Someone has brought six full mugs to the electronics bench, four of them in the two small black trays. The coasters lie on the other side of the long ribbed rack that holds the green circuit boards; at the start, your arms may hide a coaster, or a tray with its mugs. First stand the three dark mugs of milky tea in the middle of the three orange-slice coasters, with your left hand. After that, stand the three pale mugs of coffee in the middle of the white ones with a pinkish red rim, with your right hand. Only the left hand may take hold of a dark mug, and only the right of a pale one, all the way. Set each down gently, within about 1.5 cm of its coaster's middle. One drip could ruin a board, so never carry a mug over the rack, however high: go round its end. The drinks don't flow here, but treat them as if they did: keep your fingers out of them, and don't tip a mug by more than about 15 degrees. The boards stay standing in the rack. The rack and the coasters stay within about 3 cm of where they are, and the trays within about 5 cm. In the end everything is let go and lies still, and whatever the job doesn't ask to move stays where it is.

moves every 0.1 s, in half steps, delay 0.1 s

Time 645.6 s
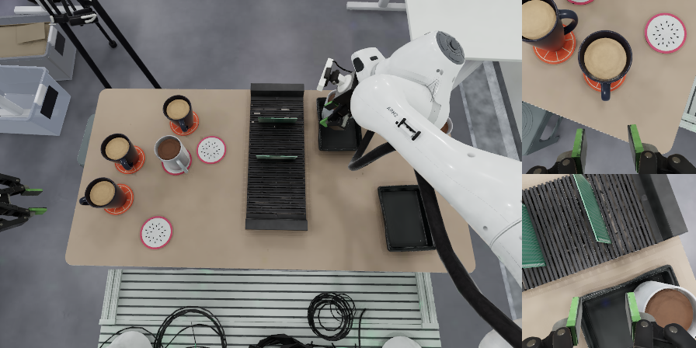C573 R545676346459590514529499596043e591591222 L359670284539590517540499408043e382576167

R614500550498492500500
R606498547498492500500
R595496540500494500500
R560496530
R536500518500496500500
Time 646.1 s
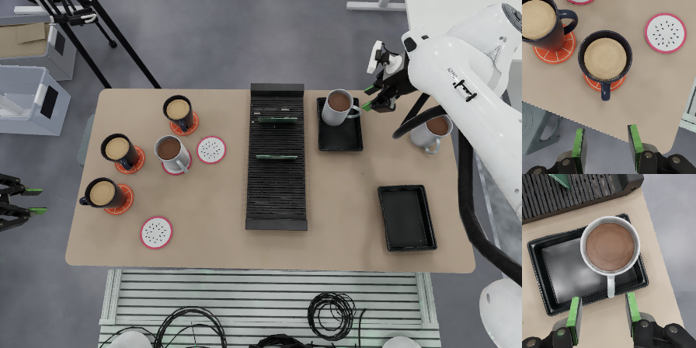C573 R573676357459591511525499597043e599598230 L359670284539590517540499408043e382576167

R509500507
R502498504
hold
hold
hold
hold
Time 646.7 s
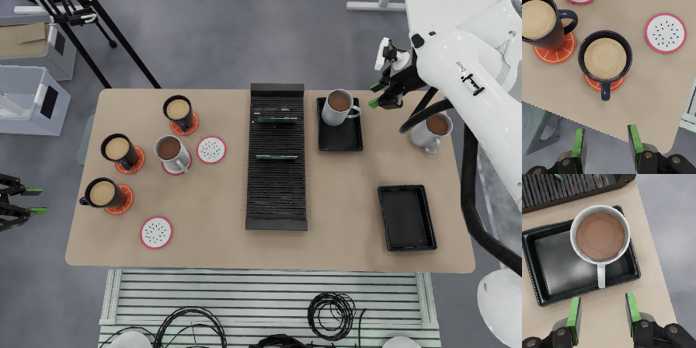C573 R576676359459591510523499597043e600600233 L359670284539590517540499408043e382576167

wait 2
R496508500
R494518501500502502500
R484544502500504500500
R478564502500506500500
R470578503500506500500
R470580505502508502500
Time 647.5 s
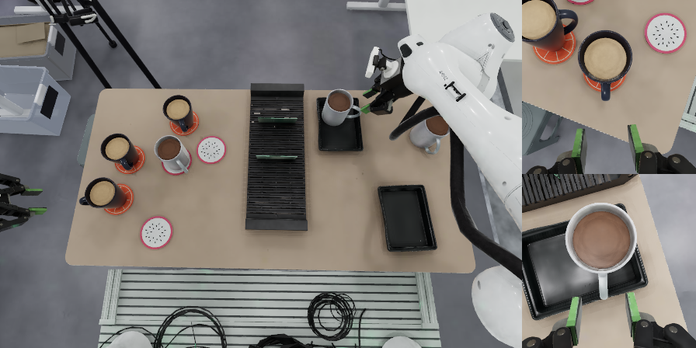C573 R572686359459591511525500597043e599602234 L359670284539590517540499408043e382576167

R477560507
R482542504
R488520503
R494514503
R496508502500500500460
